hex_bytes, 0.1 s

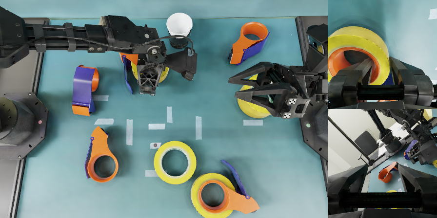R 138 435 168, -100 -1 1, 1 62 78, 54. L -69 642 284, -12 99 1, -10 0 -100, 26. Camera 679, -4 96 28, 100 4 0

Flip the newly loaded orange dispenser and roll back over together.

8008078027F98028081F38047FE80A80280080A4CB
